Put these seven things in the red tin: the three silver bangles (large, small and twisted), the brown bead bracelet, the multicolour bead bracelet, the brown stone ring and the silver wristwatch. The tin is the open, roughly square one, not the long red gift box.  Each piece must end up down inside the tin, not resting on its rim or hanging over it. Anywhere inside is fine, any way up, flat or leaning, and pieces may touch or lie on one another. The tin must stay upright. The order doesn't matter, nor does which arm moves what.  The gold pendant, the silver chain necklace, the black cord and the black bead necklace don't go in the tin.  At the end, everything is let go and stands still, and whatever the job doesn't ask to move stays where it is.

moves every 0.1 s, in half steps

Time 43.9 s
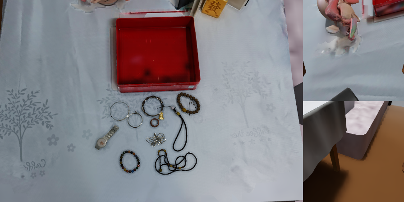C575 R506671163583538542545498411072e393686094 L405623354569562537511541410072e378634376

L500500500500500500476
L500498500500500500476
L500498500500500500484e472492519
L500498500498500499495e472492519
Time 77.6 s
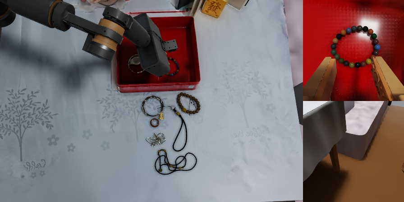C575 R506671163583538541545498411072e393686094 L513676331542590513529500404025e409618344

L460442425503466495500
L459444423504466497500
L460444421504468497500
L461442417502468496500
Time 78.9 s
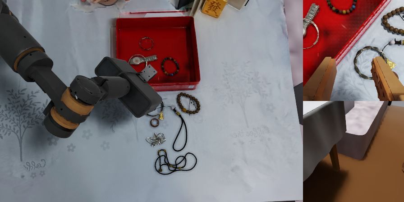C575 R506671163583538541545498411072e393686094 L500664306532588536573501431025e416610328

L487598469503450499500e517550414
L481594468505448496500e513550410
L481574468505458494500e507544420
L487546478505474496500e502528447
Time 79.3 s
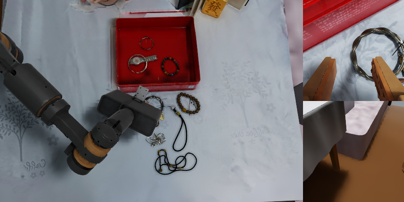C575 R506671163583538541545498411072e393686094 L497681300521586547591500459025e418619313

L494518490503490499500e501510476
hold
hold
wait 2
L502510505
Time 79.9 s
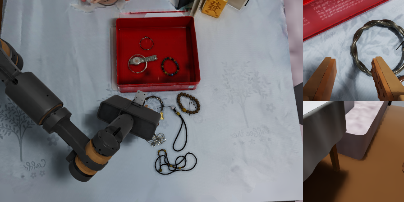C575 R506671163583538541545498411072e393686094 L496683299520585548592500462025e418621310

L503520511
L504524513
L506524514
L506524514
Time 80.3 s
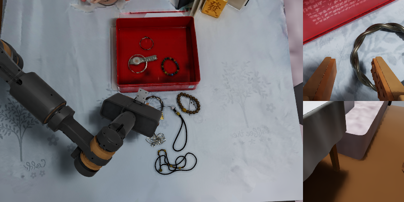C575 R506671163583538541545498411072e393686094 L497687302520585548592500462025e418623310

L504524513
L503520511
L501512507
L500508504
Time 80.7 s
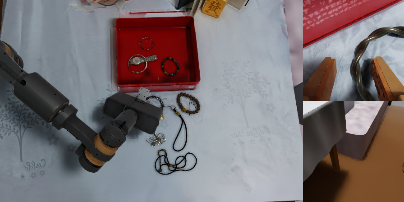C575 R506671163583538541545498411072e393686094 L498691304520585549592500462025e418625310

L503506504
L501506503
L499504502498500499484
L500502500498500499484
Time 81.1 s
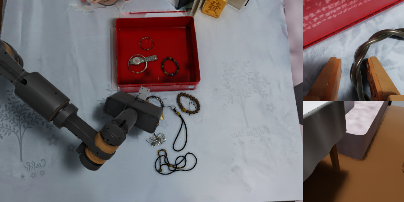C575 R506671163583538541545498411072e393686094 L498692305520585548592500461014e417625311

L502500501500500500491
L500500500
hold
L500502500
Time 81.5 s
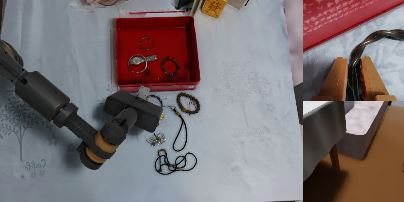C575 R506671163583538541545498411072e393686094 L498692305520585549592500462009e417625311

L500502500500500500492
L500500500500500500492
L501476498500500500495
L500452496500500500495
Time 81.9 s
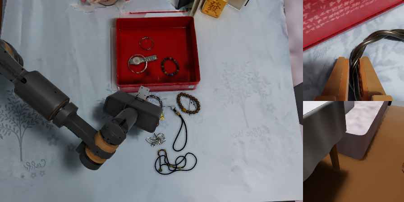C575 R506671163583538541545498411072e393686094 L498689305520585548592500462006e418624311

L504418502500500500495
L507396508
L517402542504512497495
L523418573507524495495
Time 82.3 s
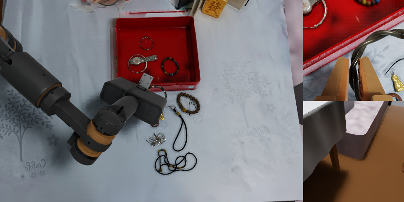C575 R506671163583538541545498411072e393686094 L500670310524584548589501455006e418614317

L524430593507524495495
L525438596507524495495
L513464558505514496495
L503490517
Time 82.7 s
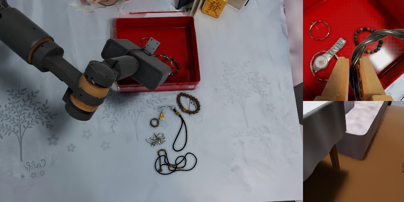C575 R506671163583538541545498411072e393686094 L504660325532581548583500444006e415609332

hold
hold
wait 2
L509514518e498508508
L529550562498506499495e490530524
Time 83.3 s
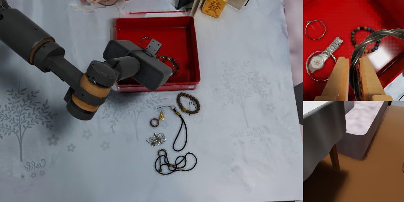C575 R506671163583538541545498411072e393686094 L506663327534582547582499442006e415611333

L544590612499512497495e480554544
L537612647504512497495e474566552
L521606643507510499495e474562543
L505572599506506501495e480542526
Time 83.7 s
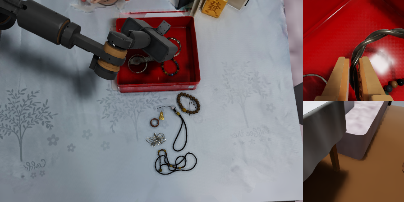C575 R506671163583538541545498411072e393686094 L513683354539580546577500436006e410622342

L499530542e493516510
L498506508
hold
hold
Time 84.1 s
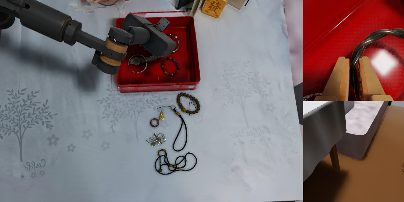C575 R506671163583538541545498411072e393686094 L513685357539579546576500435006e409624343

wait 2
L502512501
L503524499
L500526500
L498516499499500502520
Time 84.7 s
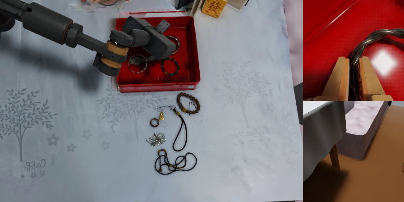C575 R506671163583538541545498411072e393686094 L513689357539580546576500435009e409625342

L500504500499500502520
L501498498500500500514
L500496500
L500480500
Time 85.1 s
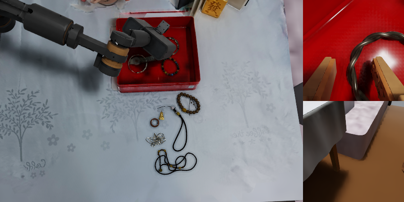C575 R506671163583538541545498411072e393686094 L513688357539580546576500435025e409625342

L499462497
L498446472496502503500
L497436449495504506500
L498440434493504505518
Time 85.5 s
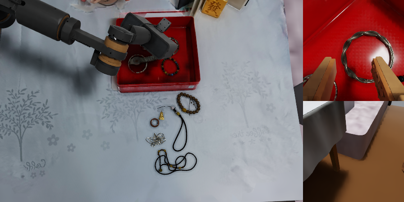C575 R506671163583538541545498411072e393686094 L512677350537582543575501434029e411619341

L498448425493502505518
L497452422493502505510
L498450420493504505500
L495452421493504505500
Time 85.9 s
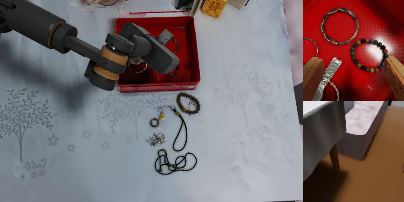C575 R506671163583538541545498411072e393686094 L511668333534586538574500432044e414612334

L495452421493504505500
L499472454
L502490487
hold
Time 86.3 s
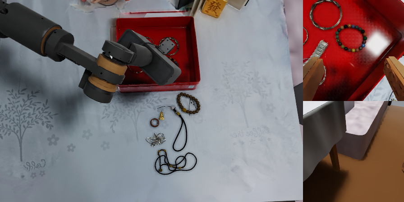C575 R506671163583538541545498411072e393686094 L511662325534588535572499431044e416609327

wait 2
L496528451499500502500e509512469
L484584343497500505500e519540411
L465620262495504506500e519560366
L458598297495504506500e508550387
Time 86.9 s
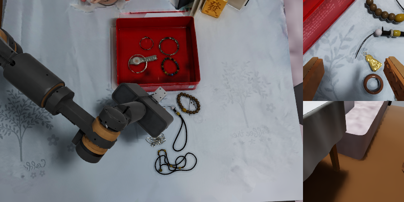C575 R506671163583538541545498411072e393686094 L506679292530590532573500431044e419616313

L478542408e501522449
L496508482
hold
hold
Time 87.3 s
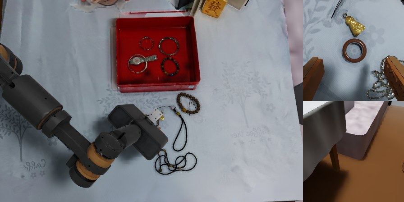C575 R506671163583538541545498411072e393686094 L505682285530590531572500431044e419619306

hold
hold
L504510502
L506522505499500497500
L507526508
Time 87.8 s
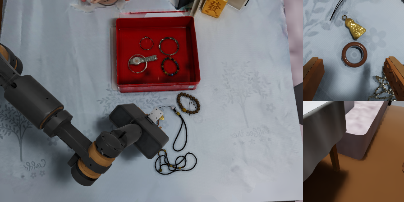C575 R506671163583538541545498411072e393686094 L505685286530590531572500431044e419620306

L506528510
L507528508
L505528507
L504518506
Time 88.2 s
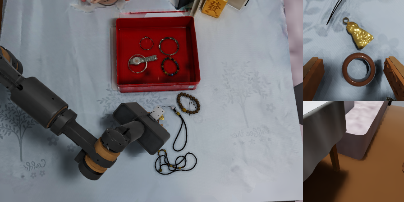C575 R506671163583538541545498411072e393686094 L507690289530590532573500431044e418623306

L503512504
L503508504
L502506501
L502506501
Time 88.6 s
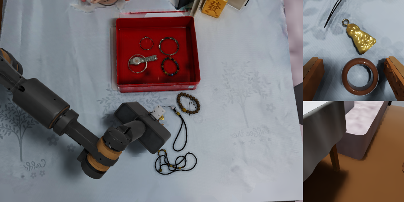C575 R506671163583538541545498411072e393686094 L507692290530590532573500431044e418624305

L500504500500502500486
L500502500500502500486
L500502500500500500488
L500500500500500500493
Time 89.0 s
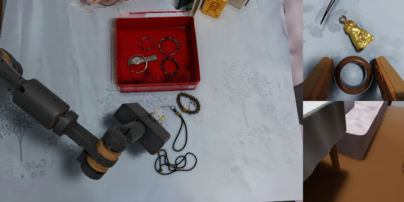C575 R506671163583538541545498411072e393686094 L507692289531590531572500431029e418624305

L500500500500500500471
L500500500500500500472
L499480502500500500473
L498462504
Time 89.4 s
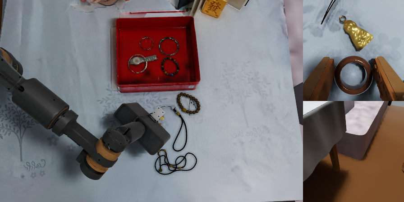C575 R506671163583538541545498411072e393686094 L507690289531590531572500430028e418623307

L493446526495508504490
L488438550492518512490
L485440569492520512490
L482448574492520512490
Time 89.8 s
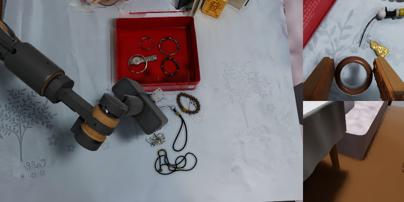C575 R506671163583538541545498411072e393686094 L504679299527594523562501422028e417616321

L479452577491518513490
L480450575489518512490
L480450575490520511490
L480452575492520512490
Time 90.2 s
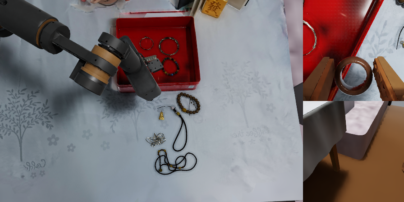C575 R506671163583538541545498411072e393686094 L499669315520597512549501413028e414611334

L491472545495510506490
L500490513
hold
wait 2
L494524538499502502490e492514520
